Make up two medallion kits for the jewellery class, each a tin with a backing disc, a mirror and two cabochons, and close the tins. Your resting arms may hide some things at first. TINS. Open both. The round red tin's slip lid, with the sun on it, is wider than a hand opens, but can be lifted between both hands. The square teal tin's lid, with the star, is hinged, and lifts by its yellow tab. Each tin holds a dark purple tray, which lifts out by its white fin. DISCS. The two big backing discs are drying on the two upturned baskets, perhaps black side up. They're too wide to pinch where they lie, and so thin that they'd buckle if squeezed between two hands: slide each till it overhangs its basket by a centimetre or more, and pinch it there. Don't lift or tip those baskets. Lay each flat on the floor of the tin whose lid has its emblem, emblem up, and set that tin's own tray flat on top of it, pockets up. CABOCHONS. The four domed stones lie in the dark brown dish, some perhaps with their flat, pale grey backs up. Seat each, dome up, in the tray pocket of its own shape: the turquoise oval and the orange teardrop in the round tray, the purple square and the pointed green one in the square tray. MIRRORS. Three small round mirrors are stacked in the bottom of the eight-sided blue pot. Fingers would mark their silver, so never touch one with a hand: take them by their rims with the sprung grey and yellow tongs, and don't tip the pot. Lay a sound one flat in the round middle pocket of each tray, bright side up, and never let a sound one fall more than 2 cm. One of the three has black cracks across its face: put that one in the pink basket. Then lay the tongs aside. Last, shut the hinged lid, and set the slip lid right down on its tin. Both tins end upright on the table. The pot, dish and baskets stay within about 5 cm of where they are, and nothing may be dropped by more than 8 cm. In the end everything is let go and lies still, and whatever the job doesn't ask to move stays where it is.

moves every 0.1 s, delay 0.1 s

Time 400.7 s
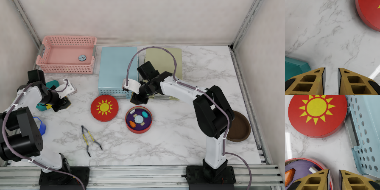C559 R487717371441580511516498599013 L420724372536588531554507416014

R470525495504489507500 L536509486498536486500
R485523500502495504500 L536508485499534484500
R493522498500496502500 L536507485499533483500
R496516497499497502500 L534507485500531482500
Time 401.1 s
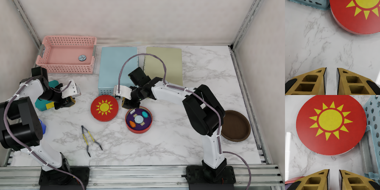C559 R479722369437577508506495600013 L427724373550584520524509403012

R497513497499497502500 L533508485500530482500
R497511497499497502500 L531511485498524483500
R497510497499497502500 L530514485495519484500
R497510496499497501500 L523514482492511487500
